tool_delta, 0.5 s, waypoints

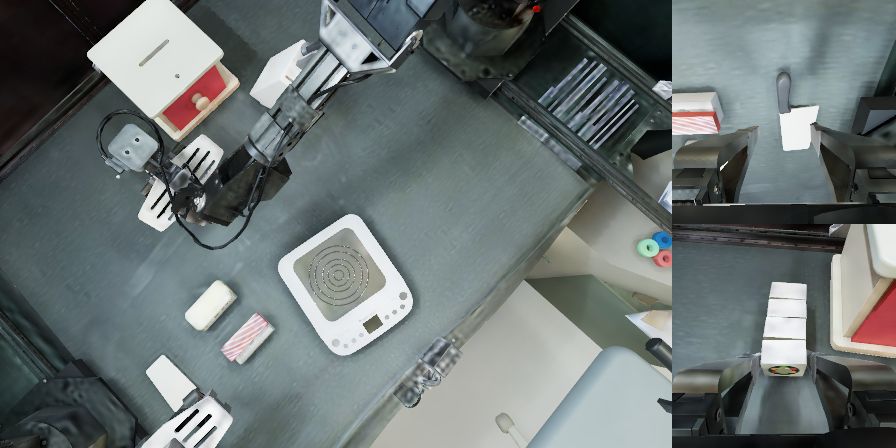R -291 676 201, -62 65 44, 58 1 81, 37. L -215 637 -164, -13 98 13, -71 0 -70, 45. Camera 710, -1 99 16, 100 1 0

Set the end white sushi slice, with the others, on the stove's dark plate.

R527500476500500500463 L500500500500500500501
